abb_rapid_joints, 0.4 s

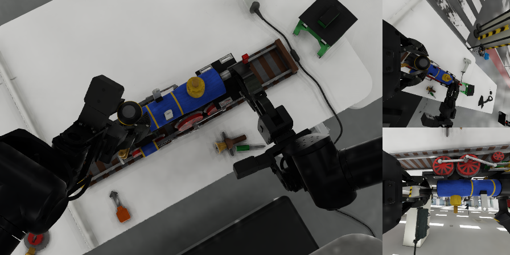R joints -31 -42 93 -97 -9 56 -64, 445 -227 128, 99 -4 -16, 16 0 99, 22. L joints -73 43 -91 -104 72 43 4, 468 19 201, 29 -50 -82, -87 -49 -1, 49. Camera 216 34 1101, 18 -11 -98, -52 -86 0
T_ROB_R: MoveAbsJ [-30.6,-42.0,92.7,-97.4,-8.8,55.8,-64.4], vmax, fine, tool0;
T_ROB_R: g_MoveTo 22.0;
T_ROB_L: MoveAbsJ [-72.6,42.8,-91.3,-103.9,71.5,42.9,4.3], vmax, fine, tool0;
T_ROB_L: g_MoveTo 48.9;

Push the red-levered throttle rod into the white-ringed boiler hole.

T_ROB_R: MoveAbsJ [-30.4,-41.9,92.6,-97.4,-8.9,56.1,-64.5], vmax, fine, tool0;
T_ROB_R: g_MoveTo 0.0;
T_ROB_L: MoveAbsJ [-72.5,42.9,-91.2,-104.2,71.8,42.7,3.6], vmax, fine, tool0;
T_ROB_L: g_MoveTo 5.6;
